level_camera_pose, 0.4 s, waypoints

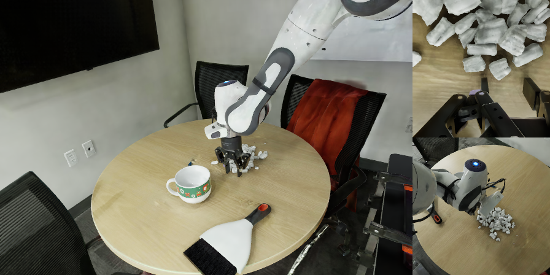R 43 565 736, 1 100 -3, 82 -2 -57, 46. Camera 581, -5 48 87, 99 11 0
R511641434501600497582498443046

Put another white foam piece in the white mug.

R512642438500600500581500442047
